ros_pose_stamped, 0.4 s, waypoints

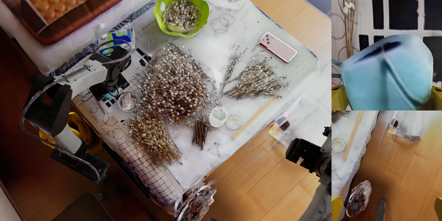R 274 -353 309, 43 1 -90, 0 -100 -1, 94. L 285 348 60, 8 28 -96, 91 -41 -4, 74. Camera -59 -77 1088, 33 17 -93, 45 -89 0
right_pose: {position: {x: 0.2737, y: -0.3526, z: 0.3088}, orientation: {x: -0.975, y: 0.000, z: -0.221, w: 0.004}}
right_gripper: {position: 0.0940}
left_pose: {position: {x: 0.2845, y: 0.3477, z: 0.0605}, orientation: {x: -0.834, y: -0.533, z: -0.109, w: 0.096}}
left_gripper: {position: 0.0744}

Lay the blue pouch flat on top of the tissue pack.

left_pose: {position: {x: 0.2889, y: 0.3473, z: 0.0715}, orientation: {x: -0.832, y: -0.535, z: -0.123, w: 0.087}}
left_gripper: {position: 0.0692}
